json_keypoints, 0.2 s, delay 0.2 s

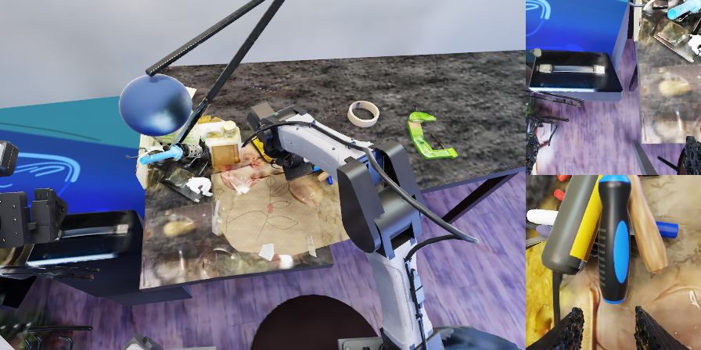R 441 -99 60, 30 -44 -85, -95 -22 -22, 34. L 209 364 313, 58 6 -82, 5 -100 -4, 94. Camera -1 32 709, 54 -3 -84, -5 -100 0
{"right": {"points": [405.4, -46.1, 161.8, 467.2, -92.6, 66.1, 415.6, -104.6, 54.1]}, "left": {"points": [139.5, 356.9, 410.6, 211.4, 307.5, 310.3, 205.8, 421.3, 315.2]}}

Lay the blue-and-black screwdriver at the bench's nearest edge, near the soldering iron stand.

{"right": {"points": [408.1, -50.5, 152.6, 470.6, -98.4, 58.0, 418.6, -110.6, 45.7]}, "left": {"points": [139.6, 356.8, 410.5, 211.3, 307.5, 310.1, 205.7, 421.3, 315.0]}}
